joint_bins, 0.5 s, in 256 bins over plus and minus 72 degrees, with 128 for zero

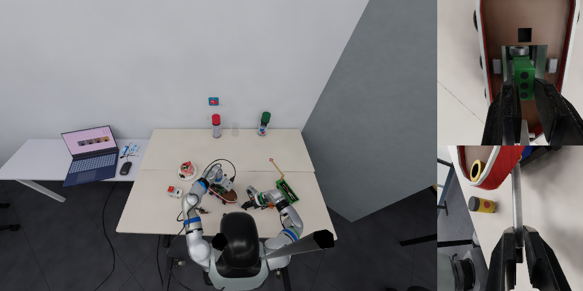R joints -49 -50 36 12 61 65 51, 254 -64 49, -10 81 -58, 58 -43 -69, 9. L joints -106 34 -102 38 -29 -5 -74, 346 65 109, -3 -11 -99, -81 59 -4, 18. Camera -72 47 1008, 63 2 -78, 0 -100 -3

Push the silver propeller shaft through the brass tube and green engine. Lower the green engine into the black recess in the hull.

128 128 128 128 128 128 128 0 129 129 127 126 128 129 130 0
